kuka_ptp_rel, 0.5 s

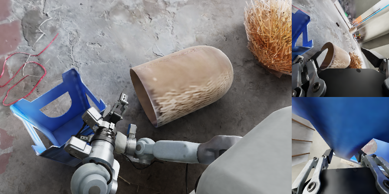R joints -48 85 -19 49 93 3 -49, 511 152 261, 66 70 25, 33 3 -95, 59. L joints 60 -59 -5 -132 -97 23 -38, 444 -36 491, 67 -68 -31, -20 -57 80, 101. Camera 107 105 1201, 35 -27 -90, -61 -79 0

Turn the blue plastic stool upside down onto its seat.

R: PTP_REL {A1 0.96, A2 -0.84, A3 -4.43, A4 0.29, A5 4.36, A6 1.78, A7 1.21}
R: GRIP(20.1)
